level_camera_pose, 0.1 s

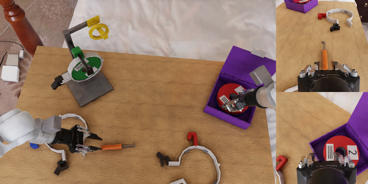R 331 886 436, -25 90 35, 82 1 57, 55. L -135 928 291, 71 71 4, 6 0 -100, 34. Camera 1076, 0 88 48, 100 0 0
R583722359475590535582501557055 L466732323571571504506500400034

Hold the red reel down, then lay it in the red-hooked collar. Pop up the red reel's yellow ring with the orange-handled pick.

R587721359478591534584500555056 L466732323571571504506500400036
